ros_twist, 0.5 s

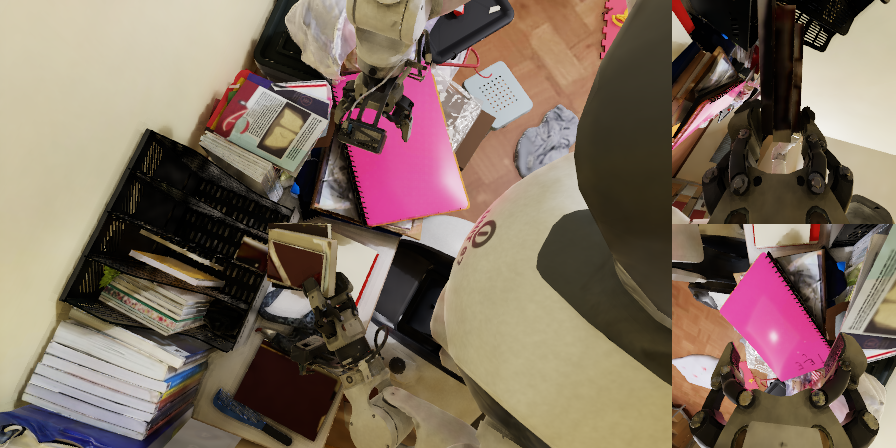R 326 -153 232, -17 32 -93, 98 15 -13, 120. L 265 128 219, 84 -54 -10, 40 46 79, 46. Camera 229 135 987, 8 -14 -99, -85 -52 0

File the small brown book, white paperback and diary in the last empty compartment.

right_twist: {linear: {x: 0.000, y: 0.000, z: 0.000}, angular: {x: 0.00, y: 0.00, z: 0.00}}
right_gripper: {position: 0.120}
left_twist: {linear: {x: 0.071, y: 0.018, z: 0.049}, angular: {x: -0.52, y: 0.35, z: 0.31}}
left_gripper: {position: 0.020}
